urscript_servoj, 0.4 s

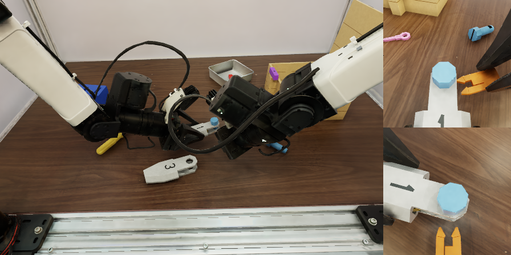R joints 73 97 51 -13 30 30, 194 -65 54, 61 26 -75, 53 -84 13, 19. L joints -53 108 38 43 19 10, 226 9 55, 24 -87 -43, -96 -27 0, 43. Camera -215 10 454, 75 1 -66, -1 -100 -3
servoj([1.2729, 1.6971, 0.8847, -0.2280, 0.5173, 0.5150]) # right
rq_move(201) # right
servoj([-0.9275, 1.8792, 0.6585, 0.7443, 0.3323, 0.1712]) # left
rq_move(130) # left

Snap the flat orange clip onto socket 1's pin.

rq_move(255) # right
servoj([-0.9458, 1.8801, 0.6597, 0.7444, 0.3297, 0.1698]) # left
rq_move(255) # left
